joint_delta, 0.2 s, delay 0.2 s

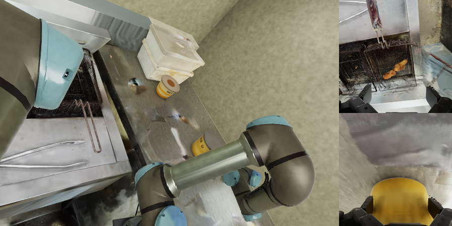R joints 2 -62 116 -146 -45 -87, 340 -767 49, 70 1 -71, -1 100 0, 88. L joints 73 -126 112 -104 -82 -15, 380 311 418, 47 1 -88, -3 100 0, 88. Camera -49 207 776, 53 -61 -58, -23 -77 60

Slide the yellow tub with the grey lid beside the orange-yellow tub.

R597551440420491626500
